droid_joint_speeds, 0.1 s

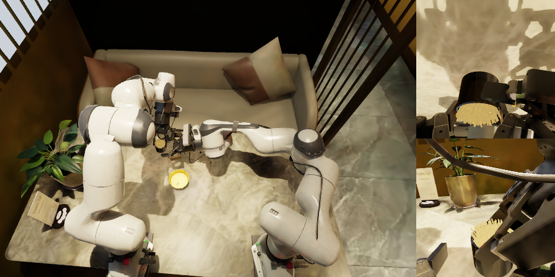R joints 148 -90 -109 -119 26 176 -124, 453 219 96, -4 97 -22, 100 3 -4, 88. L joints -12 34 3 -98 -1 91 -1, 467 230 105, -64 10 -76, -13 -99 -3, 59. Camera -177 -13 1165, 54 0 -84, 2 -100 1

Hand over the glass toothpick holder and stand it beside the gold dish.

[-0.01, -0.01, 0.00, 0.00, 0.01, 0.00, -0.01, 0.00, 0.00, 0.01, 0.00, 0.01, 0.00, 0.00, 0.00, 0.78]
